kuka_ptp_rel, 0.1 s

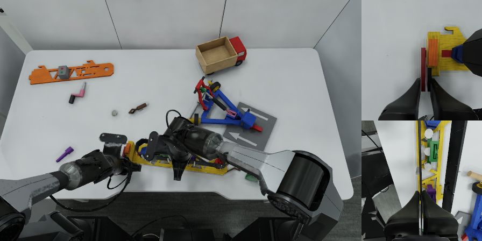R joints 59 113 -79 -2 63 -24, 203 9 101, 1 -2 -100, 99 -13 1, 3. L joints -32 85 -23 20 19 -44, 201 199 41, 26 -4 -97, -13 -99 1, 15. Camera 2 -3 847, 40 2 -92, 1 -100 -2

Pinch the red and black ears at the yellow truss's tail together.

R: PTP_REL {A1 -0.05, A2 0.10, A3 0.26, A4 0.04, A5 -0.37, A6 -0.04}
R: GRIP(0.0)
L: GRIP(10.9)
